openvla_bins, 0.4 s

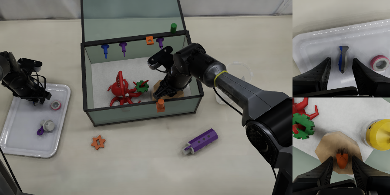R 81 -31 834, -10 29 95, 78 -58 25, 35. L -380 2 916, 2 42 91, 95 27 -15, 42. Camera 852, -1 -40 -92

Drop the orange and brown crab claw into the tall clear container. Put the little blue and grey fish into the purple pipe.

128 128 128 128 128 128 78 129 128 127 128 128 128 95
